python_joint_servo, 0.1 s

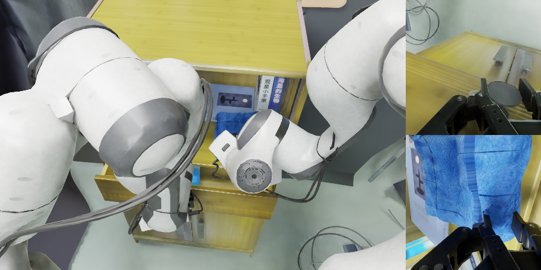R joints -11 17 40 -145 -136 148 56, 456 -60 216, 70 10 -71, -70 -10 -71, 30. L joints -62 34 22 -143 -134 155 75, 328 84 64, 17 -32 -93, -16 92 -35, 42. Camera -127 -38 960, 65 8 -75, 13 -99 0
right.servo_j([-0.189, 0.292, 0.691, -2.527, -2.380, 2.590, 0.974])
right.gripper.move(0.030)
left.servo_j([-1.079, 0.597, 0.375, -2.499, -2.344, 2.709, 1.315])
left.gripper.move(0.042)

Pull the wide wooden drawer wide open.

right.gripper.move(0.000)
left.servo_j([-1.170, 0.520, 0.366, -2.636, -2.487, 2.677, 1.412])
left.gripper.move(0.002)
